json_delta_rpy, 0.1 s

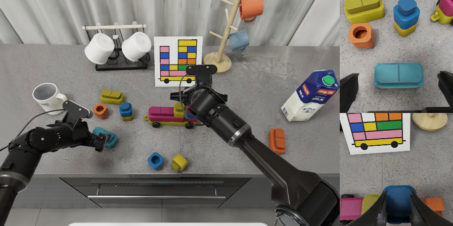R 413 -83 170, 70 -3 -71, -5 -100 -1, 25. L 319 236 97, 57 -28 -77, -44 -90 0, 90. Camera -3 5 697, 55 -1 -84, 0 -100 1

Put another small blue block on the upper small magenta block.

{"right": {"position": {"x": -0.7, "y": -0.2, "z": -1.4}, "rotation": {"roll": 0.1, "pitch": -0.1, "yaw": 0.0}, "grip": 0.00}, "left": {"grip": 0.92}}
